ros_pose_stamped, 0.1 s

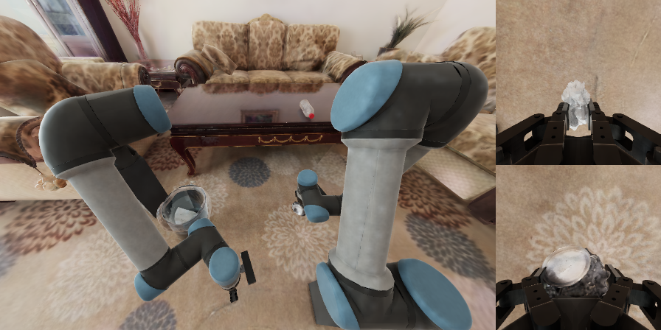R 299 -340 237, 18 -18 -97, -70 -71 0, 66. L -150 -150 233, 0 1 -100, -71 -70 -1, 18. Camera -204 -239 957, 64 31 -70, 45 -89 1
right_pose: {position: {x: 0.2992, y: -0.3398, z: 0.2369}, orientation: {x: 0.918, y: -0.376, z: 0.119, w: 0.051}}
right_gripper: {position: 0.0658}
left_pose: {position: {x: -0.1499, y: -0.1499, z: 0.2328}, orientation: {x: -0.923, y: 0.385, z: 0.001, w: 0.005}}
left_gripper: {position: 0.0182}

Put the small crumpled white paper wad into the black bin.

right_pose: {position: {x: 0.3097, y: -0.3259, z: 0.3469}, orientation: {x: 0.953, y: -0.274, z: 0.124, w: 0.038}}
right_gripper: {position: 0.0259}
left_pose: {position: {x: -0.1350, y: -0.1130, z: 0.3368}, orientation: {x: -0.867, y: 0.499, z: 0.002, w: 0.003}}
left_gripper: {position: 0.0002}
